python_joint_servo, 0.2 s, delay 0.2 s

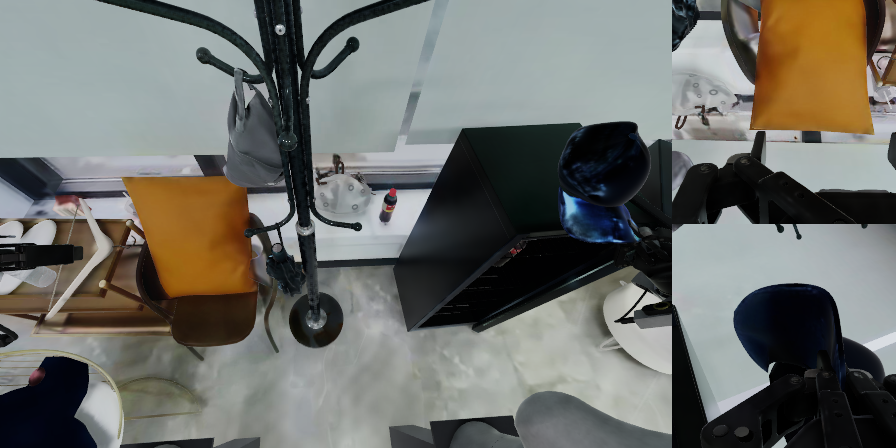R joints -70 26 2 -122 76 55 -45, 386 -612 1162, 55 73 41, -7 -44 89, 5. L joints 3 -64 9 -160 3 125 6, 345 410 1212, 49 -1 -87, 0 100 -1, 88. Camera 129 -6 1617, 53 -6 -84, -6 -100 3
right.servo_j([-1.221, 0.447, 0.033, -2.136, 1.329, 0.963, -0.780])
right.gripper.move(0.005)
left.servo_j([0.047, -1.120, 0.150, -2.793, 0.048, 2.187, 0.108])
left.gripper.move(0.088)

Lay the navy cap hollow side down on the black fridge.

right.servo_j([-1.229, 0.600, 0.041, -1.970, 1.400, 0.924, -0.565])
right.gripper.move(0.000)
